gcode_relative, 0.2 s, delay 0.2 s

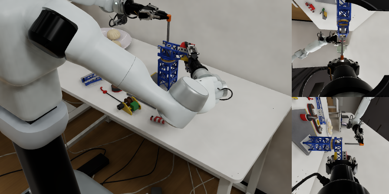R 634 -188 218, 65 76 1, -1 0 100, 66. L 612 -107 351, 14 -99 -1, 99 14 1, 17. Camera -436 -816 919, 62 49 -61, 62 -79 0

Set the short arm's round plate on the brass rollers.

T1 G91 G1 X0.0 Y0.0 Z0.0 A0.0 B0.0 C0.0 S25.6
T2 G91 G1 X0.0 Y-0.2 Z-1.5 A0.0 B0.0 C0.0 S0.0
